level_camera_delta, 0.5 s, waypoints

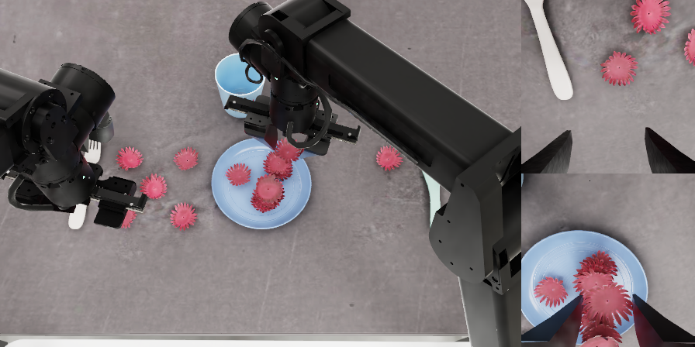R 54 646 335, 2 100 -3, 95 -3 -31, 36. L -204 636 235, 0 100 -1, 97 0 -26, 54. Camera 730, 2 91 42, 100 -2 0

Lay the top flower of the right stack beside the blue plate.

R565525520502498502495 L499500500500500499501
